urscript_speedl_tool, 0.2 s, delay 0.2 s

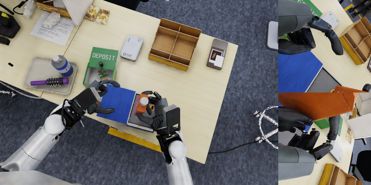R 9 651 158, -96 -21 19, 19 0 98, 59, tips 22 88 51, 7 165 134, -22 86 78, -43 102 81, -63 119 75. L -86 644 182, 95 28 -15, -16 0 -99, 76, tips 20 -57 54, 17 -166 142, -18 -102 59, -38 -117 64, -56 -130 67. Camera 851, 0 96 30, 100 0 0

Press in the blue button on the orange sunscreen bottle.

speedl(in_tool([0.039, 0.018, 0.098, 0.09, 0.29, 0.02]), a=5) # right
rq_move(223) # right
set_thumb([0.000, 0.000, 0.000]) # right
set_index([0.000, 0.000, 0.000]) # right
set_middle([0.000, 0.000, 0.000]) # right
set_ring([0.000, 0.000, 0.000]) # right
set_little([0.000, 0.000, 0.000]) # right
speedl(in_tool([0.015, -0.005, 0.050, 0.00, -0.13, 0.00]), a=5) # left
rq_move(44) # left
set_thumb([0.000, 0.000, 0.000]) # left
set_index([0.000, 0.000, 0.000]) # left
set_middle([0.000, 0.000, 0.000]) # left
set_ring([0.000, 0.000, 0.000]) # left
set_little([0.000, 0.000, 0.000]) # left
